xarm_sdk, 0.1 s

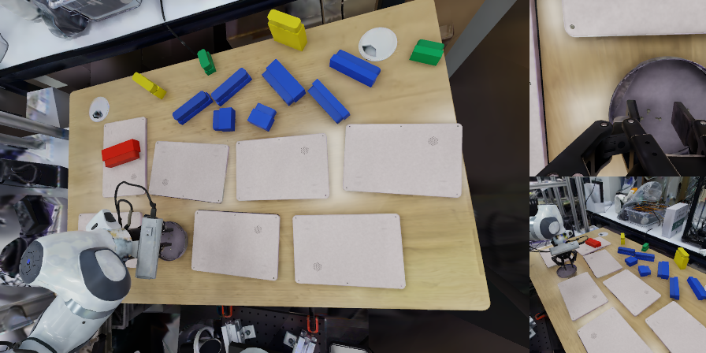R 332 283 40, 0 -3 -100, -100 3 0, 37. Camera 459 -199 700, 9 28 -95, 7 -96 -28
arm.set_servo_cartesian([332.4, 283.3, 39.5, -179.8, -1.9, -92.0])
arm.set_gripper_position(358)

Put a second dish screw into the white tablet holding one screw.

arm.set_servo_cartesian([332.6, 285.4, 39.0, -180.0, -1.8, -92.0])
arm.set_gripper_position(355)
